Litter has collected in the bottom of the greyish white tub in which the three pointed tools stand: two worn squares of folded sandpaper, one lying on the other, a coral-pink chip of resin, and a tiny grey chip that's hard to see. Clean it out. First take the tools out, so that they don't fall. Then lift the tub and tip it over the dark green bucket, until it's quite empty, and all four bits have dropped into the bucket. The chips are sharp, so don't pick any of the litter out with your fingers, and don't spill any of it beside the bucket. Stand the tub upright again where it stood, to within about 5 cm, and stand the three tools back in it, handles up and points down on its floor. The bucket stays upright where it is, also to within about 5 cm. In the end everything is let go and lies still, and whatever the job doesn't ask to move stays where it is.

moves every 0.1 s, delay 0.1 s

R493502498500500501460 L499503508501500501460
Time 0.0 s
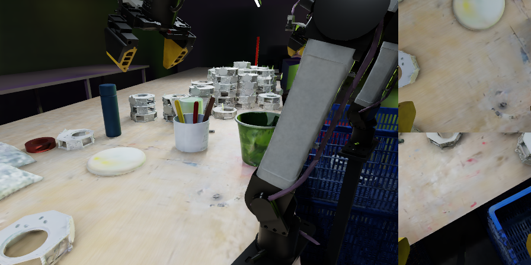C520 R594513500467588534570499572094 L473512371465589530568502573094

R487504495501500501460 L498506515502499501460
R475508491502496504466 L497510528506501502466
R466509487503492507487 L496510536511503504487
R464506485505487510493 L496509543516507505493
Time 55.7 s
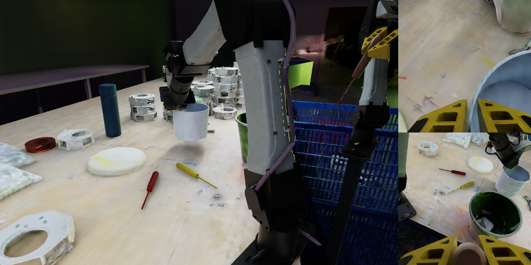C520 R589507391409542501492479597017 L478555449476568569594500533008

L500523502499500497493
L500517502500500497493
L500514503
L500513503
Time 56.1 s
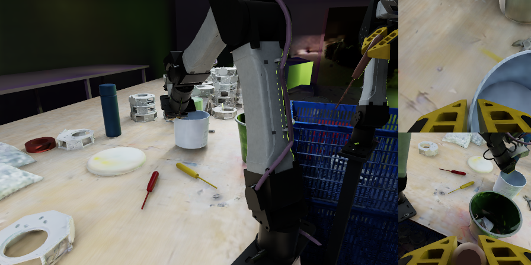C520 R589507391409542501492479597017 L478559449476569569594500533008

L500514503500500497493
L500514502499500497493
L500513502499500497493
R494500501 L501512501499500496493
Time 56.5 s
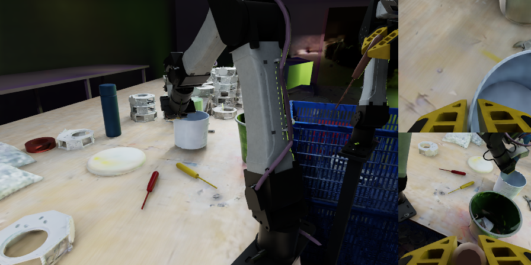C520 R589507391409542501492479597017 L478560450476568569594500533008

R488500501500498500490 L501512501499500496493
R484500502 L501512501499500496493
R485499502498497499490 L501511501499500497493
R487498498498496499490 L501507501
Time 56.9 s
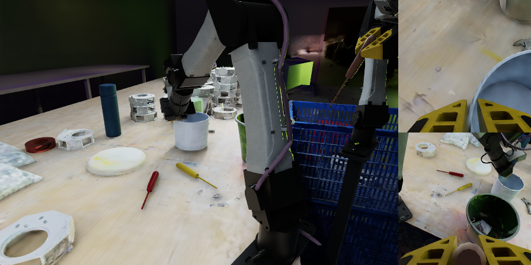C520 R586506393409541502492478597017 L478562450477569569594499533008

R490500495498496498490 L501502501
R491501494498496498490 L501502500
R491501495498497498490 L501502500
R491501496498497499490 L501502500
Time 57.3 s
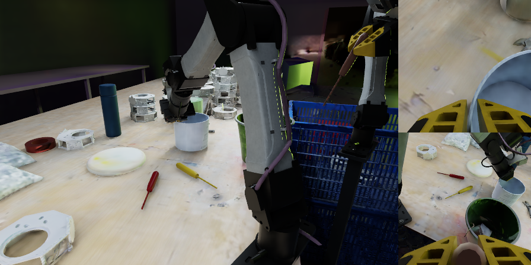C520 R582505393409542500490478597017 L478562450478569569594497533008

R492500497497497499490 L500502499
R495501496497497499490 L500502499
R498500495497497499490 L501502499
R499501495497498499490 L500502499
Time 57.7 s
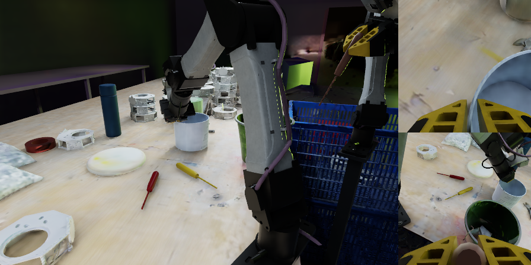C520 R580505394409542499489478597017 L478562450478569569594497533008

R499501496497498499490
R499502496497499499490 L501502499
R500501497
hold
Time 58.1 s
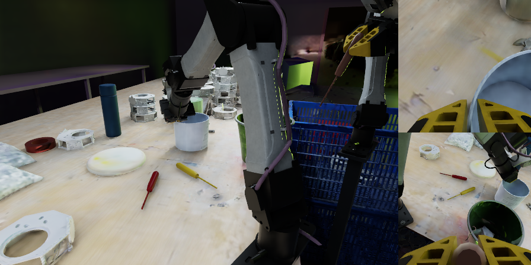C520 R580506393410543497488479597017 L478562450478569569594497533008

hold
hold
hold
hold
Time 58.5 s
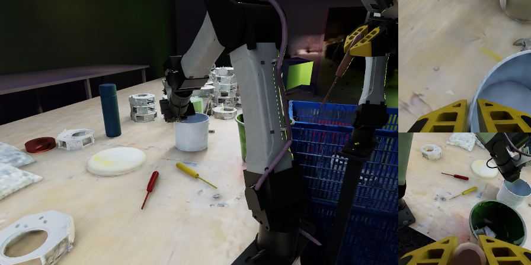C520 R580506392410543497487480597017 L478562450478569569594497533008

R487498507498501498490 L500502500499500500535
R475496513496501497490 L500502499499500500535
R466495519495502495490 L500501500499500500526
R467494516494501494490 L500498500
R468494512494500493490 L501489499
